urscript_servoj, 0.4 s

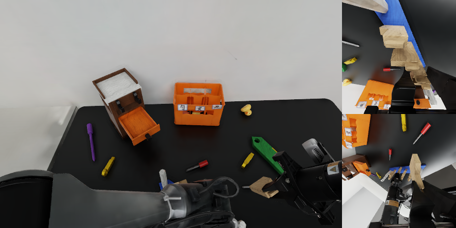R joints 16 56 -35 26 58 56, 159 -168 205, 17 46 -87, -76 -51 -42, 13. L joints -70 109 -63 25 50 70, 182 1 93, 32 10 -94, -34 94 -1, 46. Camera 27 36 628, 65 3 -76, -1 -100 -4
servoj([0.2879, 0.9735, -0.6055, 0.4609, 1.0206, 0.9725]) # right
rq_move(222) # right
servoj([-1.2164, 1.8958, -1.1059, 0.4442, 0.8732, 1.2164]) # left
rq_move(137) # left

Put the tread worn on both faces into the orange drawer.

servoj([0.2879, 0.9735, -0.6066, 0.4606, 1.0206, 0.9759]) # right
rq_move(237) # right
servoj([-1.2123, 1.8962, -1.0945, 0.4647, 0.8868, 1.2291]) # left
rq_move(169) # left
